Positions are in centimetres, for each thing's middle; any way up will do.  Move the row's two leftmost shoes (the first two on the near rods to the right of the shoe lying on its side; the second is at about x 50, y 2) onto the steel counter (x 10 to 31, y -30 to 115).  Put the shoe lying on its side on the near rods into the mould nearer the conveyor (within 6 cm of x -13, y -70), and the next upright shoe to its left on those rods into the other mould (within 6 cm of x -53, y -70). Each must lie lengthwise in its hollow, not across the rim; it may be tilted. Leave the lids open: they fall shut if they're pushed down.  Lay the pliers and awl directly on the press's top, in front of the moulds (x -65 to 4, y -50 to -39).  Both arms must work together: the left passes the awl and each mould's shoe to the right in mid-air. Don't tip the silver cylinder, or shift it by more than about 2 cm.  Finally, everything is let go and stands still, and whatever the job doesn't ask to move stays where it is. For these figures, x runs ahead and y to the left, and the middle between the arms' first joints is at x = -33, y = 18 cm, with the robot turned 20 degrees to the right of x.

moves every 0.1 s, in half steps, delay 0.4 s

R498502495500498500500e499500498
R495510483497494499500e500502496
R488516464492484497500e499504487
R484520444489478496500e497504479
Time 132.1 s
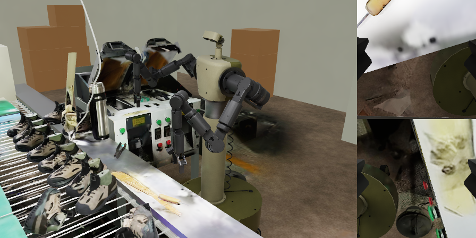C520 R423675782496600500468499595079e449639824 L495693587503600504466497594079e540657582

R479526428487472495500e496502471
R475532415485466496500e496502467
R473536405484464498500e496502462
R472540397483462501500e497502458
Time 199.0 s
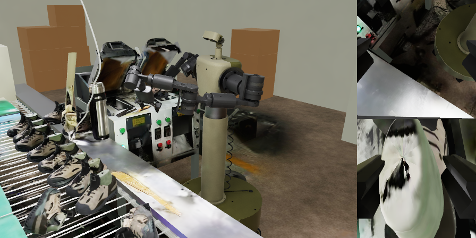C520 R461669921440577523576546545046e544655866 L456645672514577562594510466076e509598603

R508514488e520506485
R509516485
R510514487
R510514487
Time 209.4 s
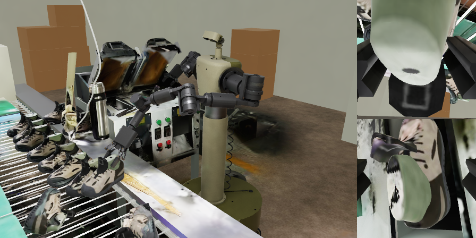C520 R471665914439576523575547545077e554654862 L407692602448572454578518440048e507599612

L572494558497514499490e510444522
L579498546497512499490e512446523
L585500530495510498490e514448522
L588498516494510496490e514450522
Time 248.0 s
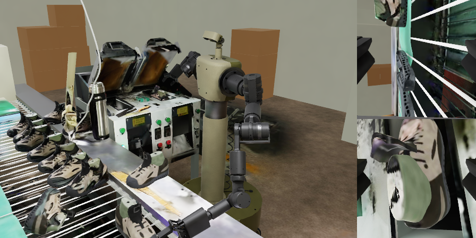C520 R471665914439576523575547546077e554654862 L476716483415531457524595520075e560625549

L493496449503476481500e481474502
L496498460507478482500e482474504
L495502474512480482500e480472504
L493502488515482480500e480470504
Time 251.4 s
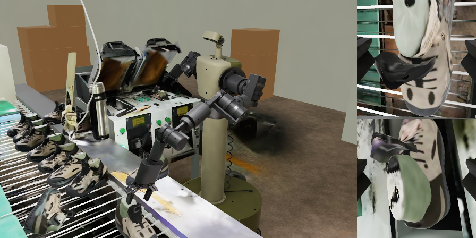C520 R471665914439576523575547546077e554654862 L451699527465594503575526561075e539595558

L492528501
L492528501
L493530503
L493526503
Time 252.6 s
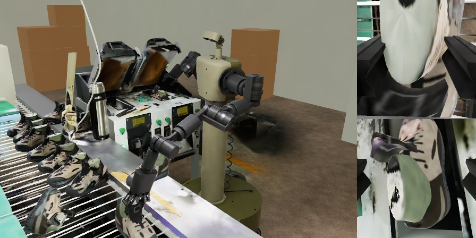C520 R471665914439576523575547546077e554654862 L447710527469595502576524561046e529611566

L517502514
L521500517
L516500511
L505496502500500500460
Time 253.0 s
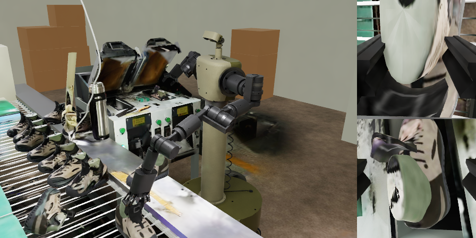C520 R471665914439576523575547546077e554654862 L447710527468595501575524561046e530611566

L500494500500500500460
L502484499502500499460
L502476499501500497460
L501472502499500498460
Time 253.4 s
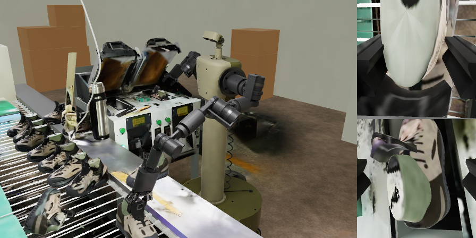C520 R471665914439576523575547546077e554654862 L449710530467594501575525561045e534602561

L497468499
L497466499
L497476499502500499490
L496476500e497500503
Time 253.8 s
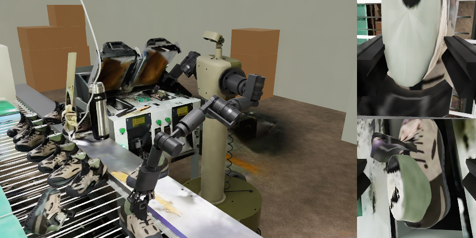C520 R471665914439576523575547546077e554654862 L451708530470595502576522561045e534600561

L497474499
L497470499
L495468498502500499490
L495468498e491498509
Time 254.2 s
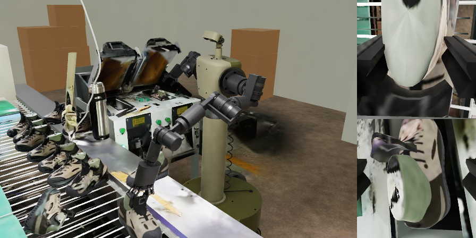C520 R471665914439576523575547546077e554654862 L451703530471596503576522561045e534597561

L496478500
L497488499
L497496499
hold
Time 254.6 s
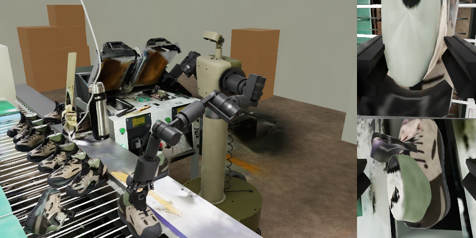C520 R471665914439576523575547546077e554654862 L451697530471596503576521561045e534595562

hold
hold
hold
L495496509500502500490e493500505
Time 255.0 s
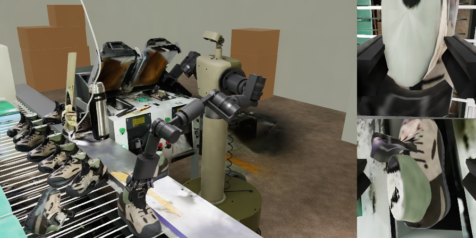C520 R471665914439576523575547546077e554654862 L451695530472596504576520561045e533595563

L485490531502508499490e482496514
L470484561504516498490e469492529
L456476589506524499490e458488543
L449466612506530499490e450484555
L445456627507532501490e449480564
L444450636505536502490e448478571
L447444642504540505490e450480579
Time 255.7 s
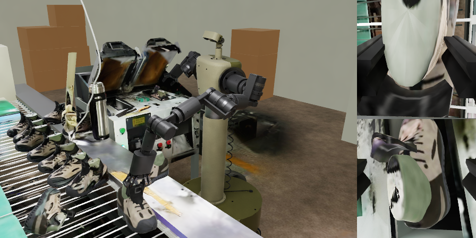C520 R471665914439576523575547546077e554654862 L446693539473596508582519555045e529593567

L452442644504542505490e455480581
L457440639505540507490e459486581
L463444630503538507490e468482575
L472448615501534508490e477482567
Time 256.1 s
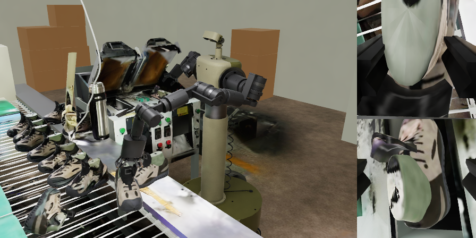C520 R471665914439576523575547546077e554654862 L435684565475595519593518533045e519589580

L480456598499528507490e484480557
L487466574500520504490e489486544
L493480543502514504490e493498525
L498492516501506502490e498496510
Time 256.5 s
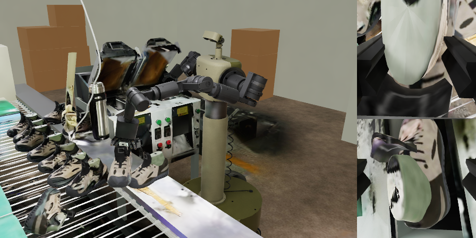C520 R471665914439576523575547546077e554654862 L427672593478593528597522505045e511587596

hold
hold
hold
hold
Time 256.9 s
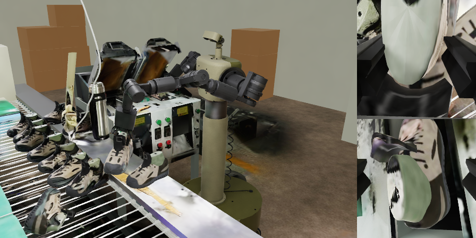C520 R471665914439576523575547546077e554654862 L424666607479593531597525492045e509585604

L500500511e499496503
L504496538504502498490e500488511
L511490574508504494490e501486517
L521488607509508491490e502478525
L533486634509512490490e507466532
L545480653509516490490e509460535
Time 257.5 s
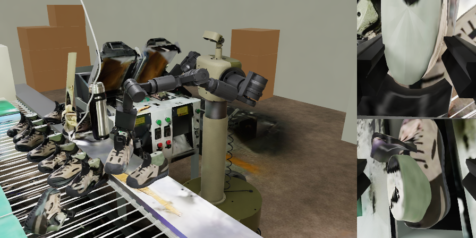C520 R471665914439576523575547546077e554654862 L425666609479593532597525492045e509583605

L558476662508522488490e512460536
L572476658504524489490e512464536
L580476651503526492490e516458532
L582476632499526494490e516466530
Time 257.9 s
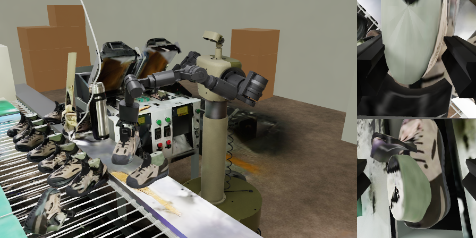C520 R471665914439576523575547546077e554654862 L430663633487591539597519487045e510577611

L574480607498524496490e513474525
L558486577499520498490e511482519
L535490544499512498490e505490511
L514496516e502498504
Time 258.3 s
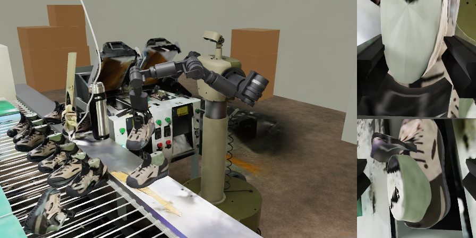C520 R471665914439576523575547546077e554654862 L446658665501591542595513470045e513569618

hold
hold
hold
hold
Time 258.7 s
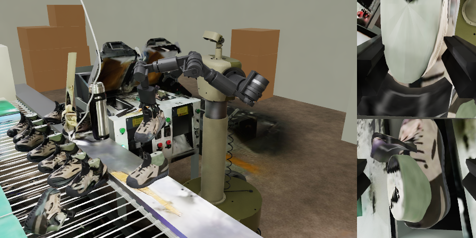C520 R471665914439576523575547546077e554654862 L455655679508591541591511459045e515565621

R486492493501496502500e496496506
R450466470502486504500e485482524
R409436433502472505500e468462547
R383414392504458505500e451444563
R376410352503448503500e436428572
R390422315501440497500e422416571
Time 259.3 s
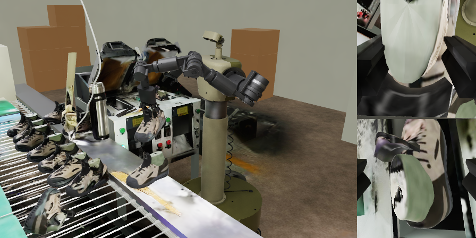C520 R468664912438575521574548547077e553652864 L456655679508591541591511459045e515565621

R418442289499436487500e410406564
R456464281500438480500e403402554
R494486293500440476500e402406536
R526502320500446471500e408416523
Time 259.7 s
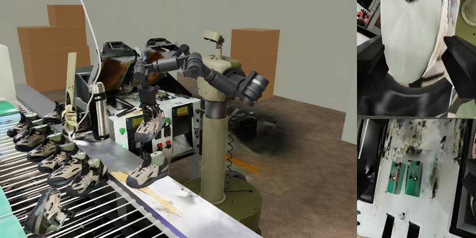C520 R444646886432573501554549569077e542640876 L456655679508591541591511459045e515565621

R544510356502458471500e418426512
R544512397505470476500e436444504
R530510443502482486500e462468499
R513504479499492494500e487490499
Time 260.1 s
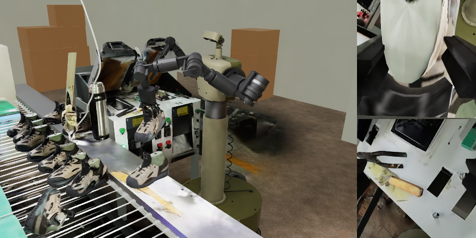C520 R438640842449582473526544586077e524621886 L456655679508591541591511459045e515565621

R503500497
hold
hold
hold
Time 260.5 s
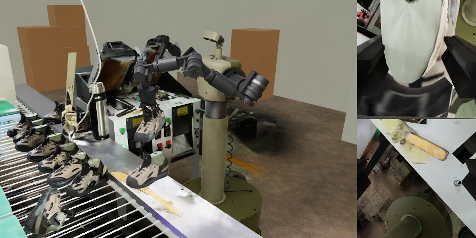C520 R445642824467588467515540590077e512611888 L456655679508591541591511459045e515565621

R496498495503500501500e496496500
R484494488504496505500e482486499
R470488476505492507500e470478496
R455480463507492510500e453466492
R443474446508488514500e440454487
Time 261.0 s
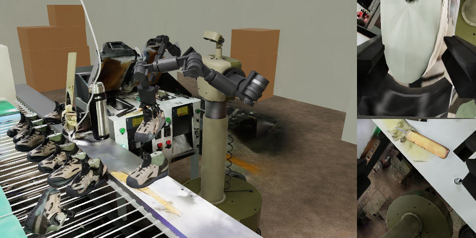C520 R445642823468589466515540590077e511610887 L456655679508591541591511459045e515565621

R438470429512484517500e428444480
R436468410513480519500e419436470
R437466392512476521500e412432460
R444470374512472521500e409430446
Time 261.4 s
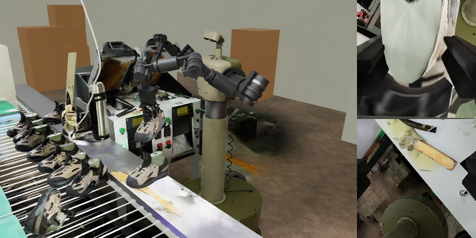C520 R438639817465588468508536593077e503604886 L456655679508591541591511459045e515565621

R454472356510470522500e409426433
R468478339510466522500e410428420
R485484327508462523500e415430406
R506492320507460521500e422434397
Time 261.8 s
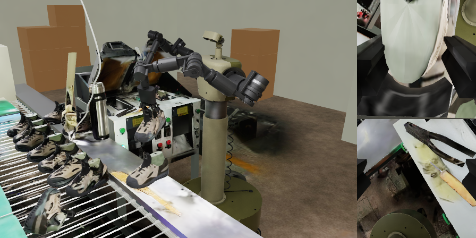C520 R425632797457585469488528595077e487591879 L456655679508591541591511459045e515565621

R529500317506460519500e429440385
R549510319505458517500e440448380
R568520328505456515500e453456379
R583528341503458512500e465462380
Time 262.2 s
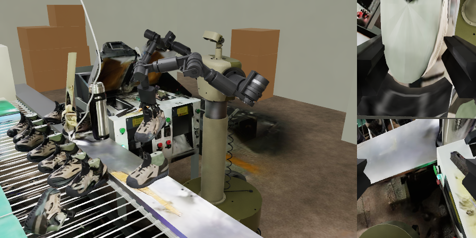C520 R419628762452579463461519590077e469576861 L456655679508591541591511459045e515565621

R594532356502460510500e473470385
R599536373501462508500e483478392
R600536395502466504500e489484402
R592534416502470504500e496488417
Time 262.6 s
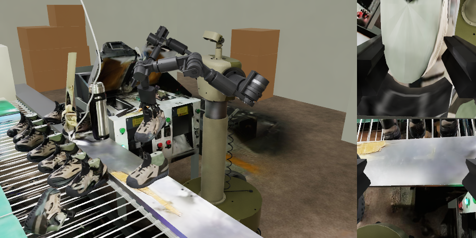C520 R431630725456575451434510574077e457566837 L456655679508591541591511459045e515565621

R577528436501476502500e501492432
R558522457501482502500e501496452
R535514476500490500500e500498471
R514506492e501498488
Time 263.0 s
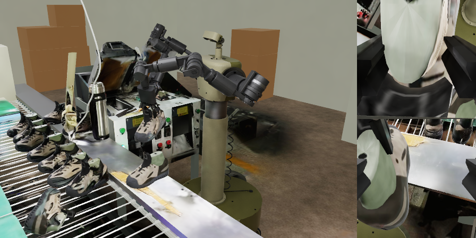C520 R451637700467574441416506555077e453561816 L456655679508591541591511459045e515565621

hold
hold
hold
hold
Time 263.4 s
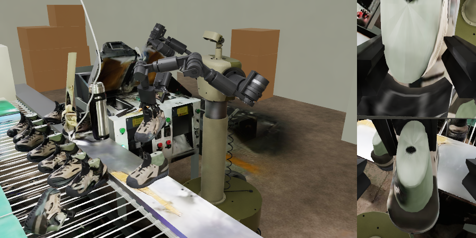C520 R461641692473574438411505545077e453560806 L456655679508591541591511459045e515565621

R499508494501502502500
R497514488501504502500
R499516487500504500500
R497516488500504500500
R498516490500504500500e509490476
R499514492500504500500e510486478
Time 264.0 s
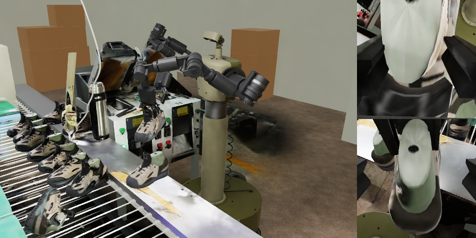C520 R461642691472574438411505546077e454560805 L456655679508591541591511459045e515565621

R498510495
R499508492
R497508493
R497508493
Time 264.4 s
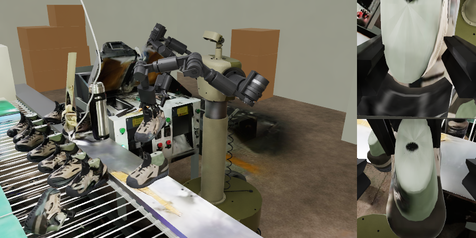C520 R461646689470574440413505549077e454560800 L456655679508591541591511459045e515565621

R498506495e506494489
R498506495e509490490
R498504495
R498506496
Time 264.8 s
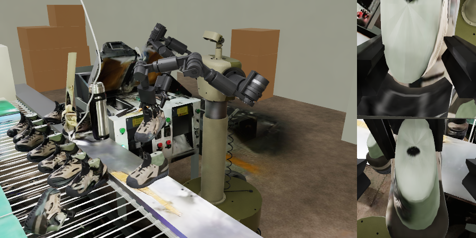C520 R460647688470574440413505550077e455559798 L456655679508591541591511459045e515565621

R498506496
R498504496
R498504496
R499504498
